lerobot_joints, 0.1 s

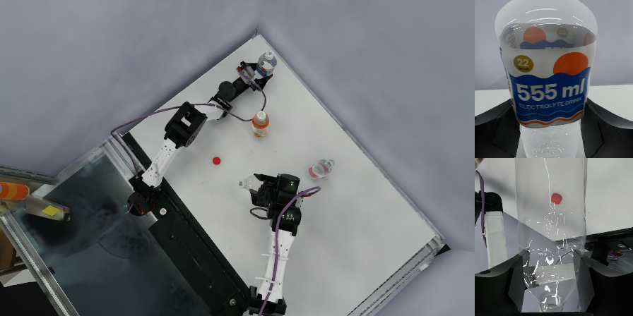R joints 39 123 127 -72 -17 95, 336 62 210, 11 46 -88, -78 -51 -36, 52. L joints 12 152 95 70 16 -4, 672 399 89, 97 -7 22, -7 -100 1, 58. Camera 223 27 1247, 11 14 -98, 77 -63 0
{"right_j1.pos": 39.2, "right_j2.pos": 122.8, "right_j3.pos": 127.3, "right_j4.pos": -72.2, "right_j5.pos": -17.0, "right_j6.pos": 94.6, "right_grip.pos": 56, "left_j1.pos": 11.8, "left_j2.pos": 151.7, "left_j3.pos": 95.4, "left_j4.pos": 69.7, "left_j5.pos": 15.5, "left_j6.pos": -4.2, "left_grip.pos": 64}

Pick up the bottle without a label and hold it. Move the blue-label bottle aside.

{"right_j1.pos": 39.2, "right_j2.pos": 122.8, "right_j3.pos": 127.3, "right_j4.pos": -72.2, "right_j5.pos": -17.0, "right_j6.pos": 94.6, "right_grip.pos": 11, "left_j1.pos": 12.0, "left_j2.pos": 153.9, "left_j3.pos": 96.3, "left_j4.pos": 71.9, "left_j5.pos": 16.0, "left_j6.pos": -4.4, "left_grip.pos": 80}
